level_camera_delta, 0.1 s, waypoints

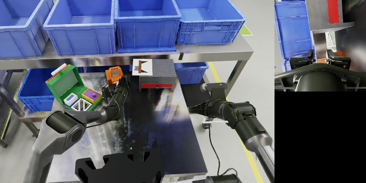R 262 567 416, -3 75 66, -100 2 -7, 0. L -47 641 627, 24 11 96, -12 99 -9, 32. Camera 739, 0 76 66, 100 0 0

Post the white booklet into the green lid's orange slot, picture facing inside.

R499513506497501502500 L518475497510499487501
